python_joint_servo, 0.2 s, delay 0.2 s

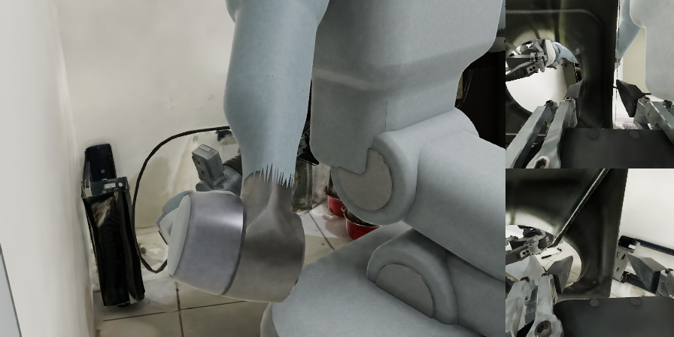R joints -36 33 -11 114 40 -16 -56, 329 4 452, -6 91 -41, 100 7 0, 77. L joints 96 -56 -16 -107 -43 -33 74, 157 2 443, 7 -93 37, -100 -7 0, 45. Camera -484 672 762, 69 -59 -42, -65 -76 0
right.servo_j([-0.636, 0.585, -0.198, 1.987, 0.690, -0.284, -0.973])
right.gripper.move(0.077)
left.servo_j([1.670, -0.970, -0.278, -1.870, -0.747, -0.580, 1.284])
left.gripper.move(0.045)

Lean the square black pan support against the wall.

right.servo_j([-0.647, 0.581, -0.195, 1.998, 0.690, -0.277, -0.954])
right.gripper.move(0.005)
left.gripper.move(0.000)
